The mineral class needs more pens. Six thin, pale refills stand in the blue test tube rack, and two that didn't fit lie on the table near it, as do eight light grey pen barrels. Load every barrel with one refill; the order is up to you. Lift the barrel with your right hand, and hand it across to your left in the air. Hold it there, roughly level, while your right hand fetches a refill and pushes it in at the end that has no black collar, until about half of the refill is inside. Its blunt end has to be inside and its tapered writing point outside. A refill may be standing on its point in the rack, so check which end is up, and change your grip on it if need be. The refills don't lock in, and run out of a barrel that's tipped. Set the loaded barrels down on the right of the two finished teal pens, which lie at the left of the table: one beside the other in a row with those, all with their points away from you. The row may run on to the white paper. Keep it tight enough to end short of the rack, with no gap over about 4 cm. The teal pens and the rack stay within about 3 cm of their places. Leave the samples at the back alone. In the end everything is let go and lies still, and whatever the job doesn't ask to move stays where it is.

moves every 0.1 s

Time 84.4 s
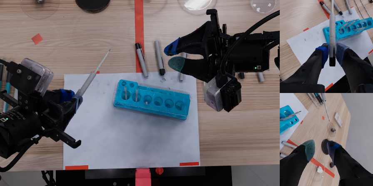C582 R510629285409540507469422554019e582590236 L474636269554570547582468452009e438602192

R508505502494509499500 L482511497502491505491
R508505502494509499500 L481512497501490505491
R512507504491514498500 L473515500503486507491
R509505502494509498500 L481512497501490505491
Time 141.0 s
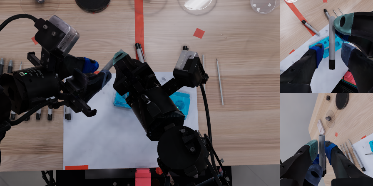C582 R491629286453546576536588469009e542610199 L487629279569564534568458440022e438606211

L501501499500500500475
L501501500500500500481
L501500500500500500492
L500500500500500500492
R500500500500500500516 L500500500500500500492
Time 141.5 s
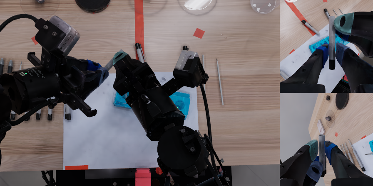C582 R491629286453546576536588469010e542610199 L487629279569565533568458440009e438606211

R500500500500500500516
R507496495500500500512e510499497
R513491490e514498492
R519491484504497496493
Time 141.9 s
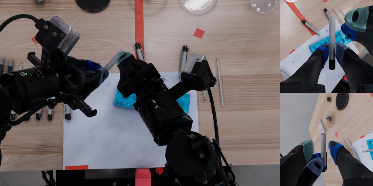C582 R494627285453545576536588469024e545610198 L487630279569565533568458440009e438606211

R521492480507493493493
R515501485509491490500 L497500497
R507507492511490489500 L494499494
R502512493511489488500 L491499492
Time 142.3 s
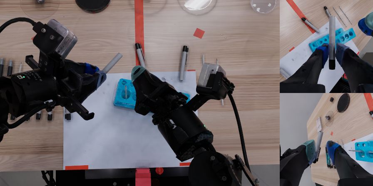C582 R499626279449540576551586490017e557607195 L485630278569565533568458441009e437606209

R501514492511489487500e515495499 L492498492
R502513493511489488500e514495500 L495499495
R502513492510489488500 L498498498
R503513493511489487500 L500498500
